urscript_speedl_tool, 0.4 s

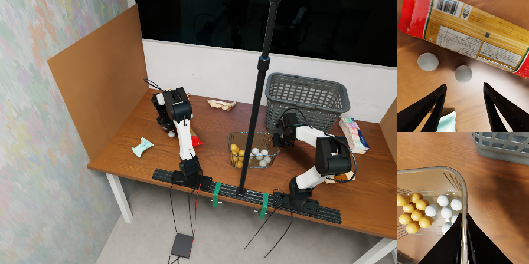R 412 901 896, -14 85 51, 99 13 4, 7. L -160 949 1063, 14 97 20, 77 2 -64, 60. Camera 1022, 0 68 74, 100 0 0

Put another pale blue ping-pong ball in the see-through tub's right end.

speedl(in_tool([-0.002, 0.000, -0.001, 0.00, 0.00, 0.00]), a=5) # right
rq_move(255) # right
speedl(in_tool([-0.004, -0.005, 0.049, -0.01, -0.01, 0.00]), a=5) # left
rq_move(98) # left
